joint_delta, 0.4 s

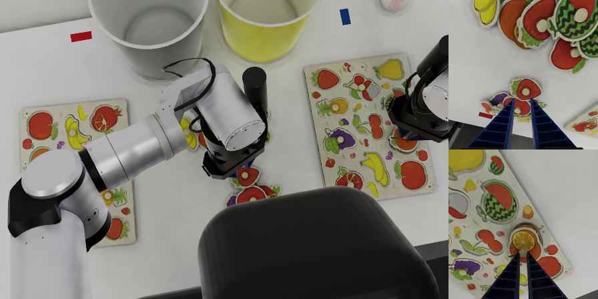R joints -36 -76 54 -98 -76 63 -25, 289 -374 39, 1 -1 -100, -57 -82 0, 12. L joints -66 18 -66 -78 69 84 -6, 284 -36 52, -15 -6 -99, 42 -91 -1, 25. Camera 104 31 1112, 21 -4 -98, -20 -98 0

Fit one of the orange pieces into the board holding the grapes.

R503510504522500492483488 L492484487534510486614500
